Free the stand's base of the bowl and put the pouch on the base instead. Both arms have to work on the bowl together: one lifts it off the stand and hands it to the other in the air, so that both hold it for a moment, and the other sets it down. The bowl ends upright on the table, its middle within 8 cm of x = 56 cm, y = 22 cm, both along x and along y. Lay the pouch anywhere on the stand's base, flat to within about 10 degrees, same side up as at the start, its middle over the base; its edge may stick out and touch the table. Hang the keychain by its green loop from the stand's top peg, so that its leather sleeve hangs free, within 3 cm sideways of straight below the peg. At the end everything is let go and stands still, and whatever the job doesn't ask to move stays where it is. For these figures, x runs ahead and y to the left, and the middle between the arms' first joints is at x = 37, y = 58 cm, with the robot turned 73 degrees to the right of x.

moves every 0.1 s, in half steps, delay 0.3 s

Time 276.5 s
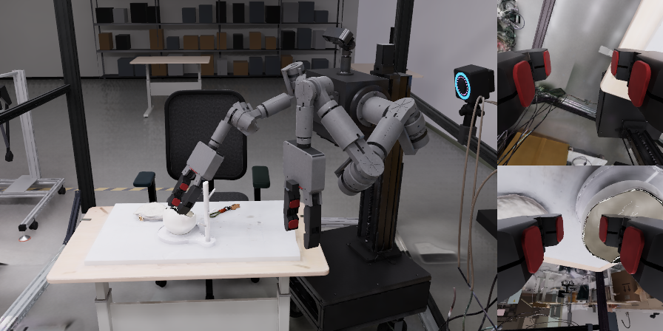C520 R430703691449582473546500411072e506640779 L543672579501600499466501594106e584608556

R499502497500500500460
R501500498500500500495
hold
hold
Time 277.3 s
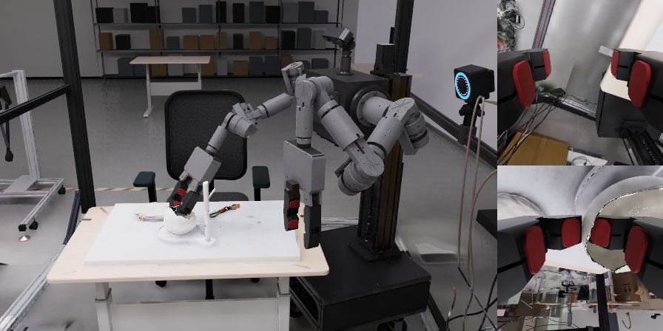C520 R427707690449582474546500411002e507641778 L543672579501600499466501594106e584608556

hold
R500478500
R500458500
R502450505
R506448508
R513450517
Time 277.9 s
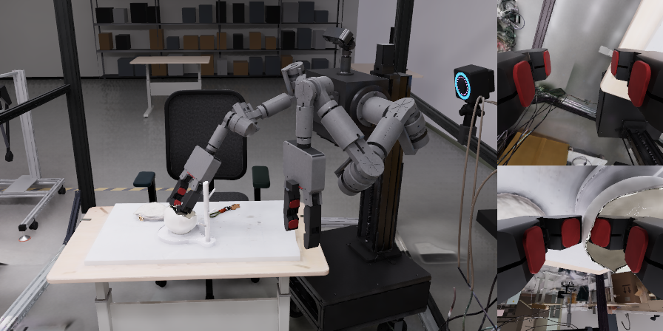C520 R427705690449582474547501412002e507640778 L543672579501600499466501594106e584608556

R516450521
R509472516e502502501
R502492505e507506498
hold
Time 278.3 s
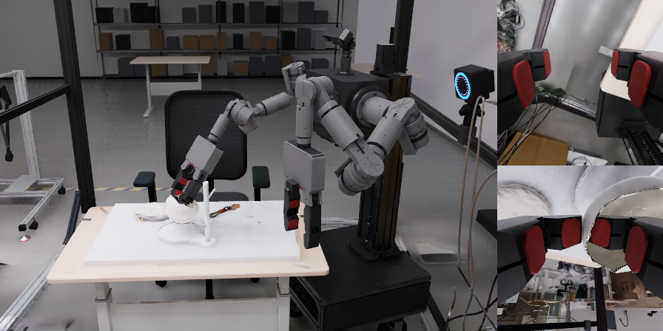C520 R430694692449582473547500412002e505637777 L543672579501600499466501594106e584608556

hold
hold
hold
R532502518494488498498 L489500543504486499500
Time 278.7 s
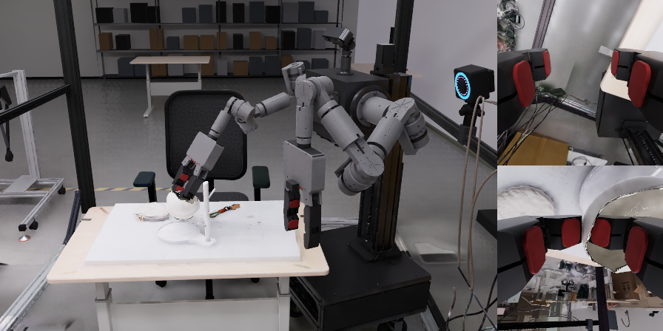C520 R430692694449582474547501412002e505637778 L543672579501600499466501594106e584608556

R563506537490476499498 L476500585508472501500
R574512548492472497498 L469500604510468501500e471480517
R579512541492472497498 L472500603510466501500e476474513
R584510526490472499498e538552571 L473500601510466501500
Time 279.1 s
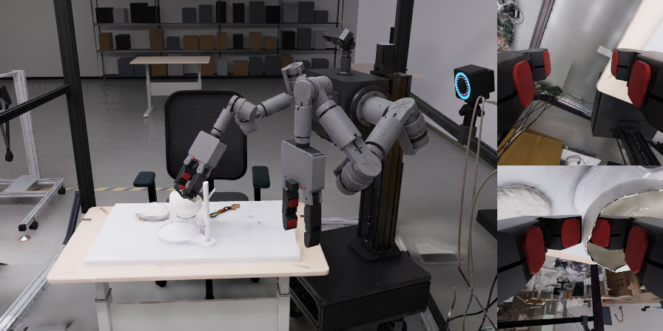C520 R435691694451581467553497415002e506641782 L543672584501600500458500591106e582608558

R588512514491472497498e544548562 L472500603510466501500
R586510497491474497498 L471500604510466501500
R588510478492476497498 L472500603510466501500
R583508464492478497498 L473502601510466501500e467500539
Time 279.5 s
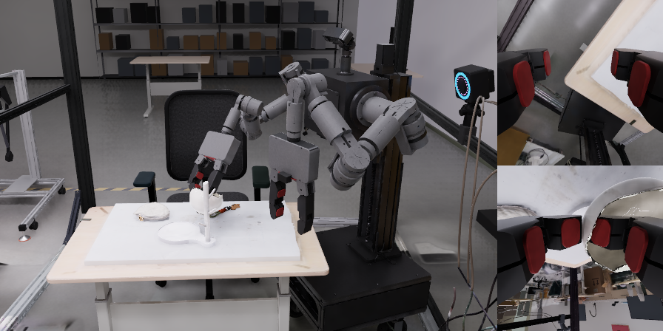C520 R452694702460579454569492428002e511652800 L537672606500600508437494577106e575606563

R578506449492480497498 L471502600510468501500
R573508443494482498498 L471500600510468501500
R571508443494484500498 L473500601510466501500
R562510446496486501498e530518475 L476504591508470501500e469522563
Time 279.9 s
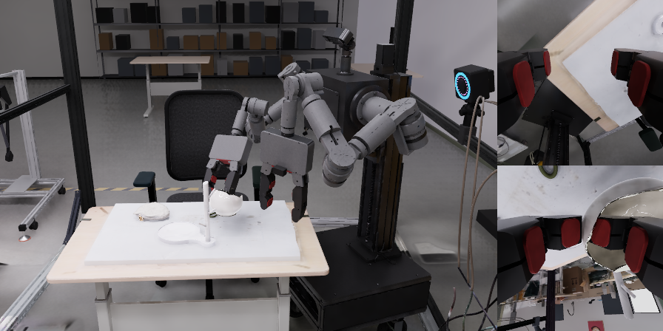C520 R470696697471577443580487441002e517657805 L531672627496599514420488558106e568607572

R550512450496490499498e529516472 L478506579506476500500e473528565
R542514453496492499498 L480506576506480500500
R540516453498492499498 L481508572506480500500
R523510472 L482510568506478502500
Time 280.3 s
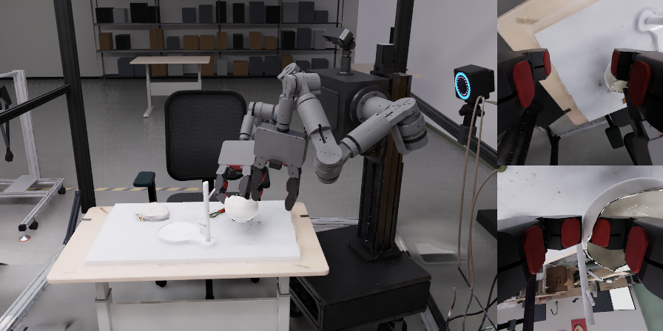C520 R484698685478575438586485451002e522660802 L525673648491598520409484537106e562609583

R508502490 L483512571506478502500e488532564
L489508543504488501500e492528546
Re510504497 L497502514
Re510506497
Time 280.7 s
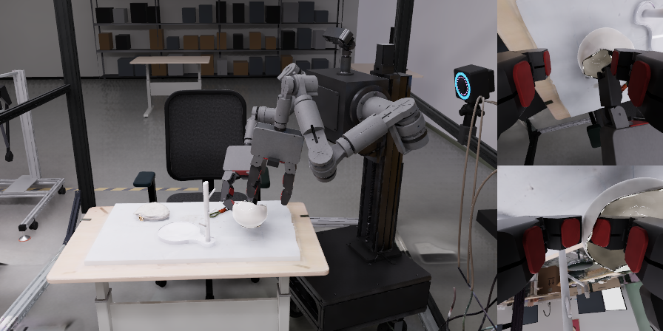C520 R490700677482574436588483456002e525662798 L521675662488597522404483521106e558613592

hold
hold
hold
hold
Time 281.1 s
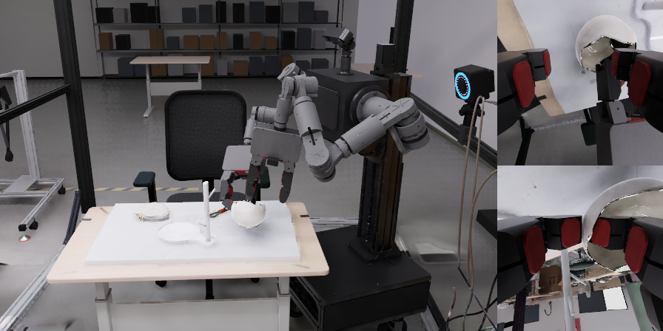C520 R489700678481574436588484455002e525662798 L521675666487597523403482518106e557616598

L499516502493502502460
L500532506485502505460
L499538508484502509500
L498538506484502509483e501534551
L499536504487502506488e505542551
L500536506490502503519
